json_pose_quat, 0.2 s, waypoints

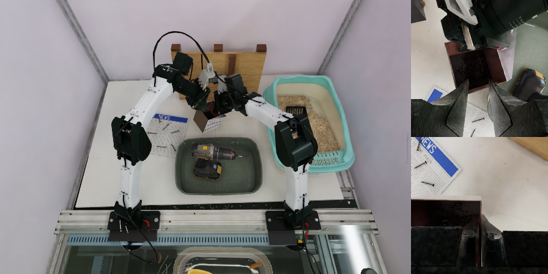R 458 -18 123, 51 56 -65, 55 -80 -26, 3. L 420 28 199, 13 -69 -71, -92 -34 16, 29. Camera -177 -3 949, 51 3 -86, 0 -100 -3
{"right": {"position": [0.458, -0.018, 0.123], "rotation": [0.232, -0.881, -0.219, -0.350], "gripper": 0.003}, "left": {"position": [0.420, 0.028, 0.199], "rotation": [0.274, 0.777, -0.502, 0.262], "gripper": 0.029}}

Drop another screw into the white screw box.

{"right": {"position": [0.459, -0.018, 0.122], "rotation": [0.233, -0.881, -0.219, -0.350], "gripper": 0.000}, "left": {"position": [0.419, 0.108, 0.209], "rotation": [0.265, 0.779, -0.499, 0.271], "gripper": 0.028}}
